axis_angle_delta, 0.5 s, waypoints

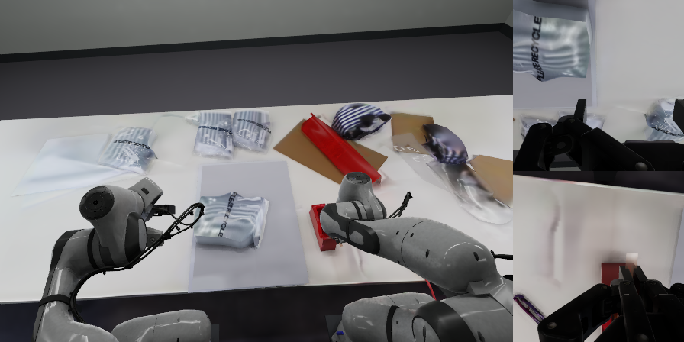R 303 -282 162, -13 -1 -99, -7 100 0, 8. L 350 361 384, 46 3 -89, 1 100 3, 89. Camera -113 36 1123, 64 -2 -77, -7 -100 -3

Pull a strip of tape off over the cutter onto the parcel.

right position: 7.3 17.1 1.4; rotation: 0.07 -0.07 1.00 31.2; gripper: 0.0
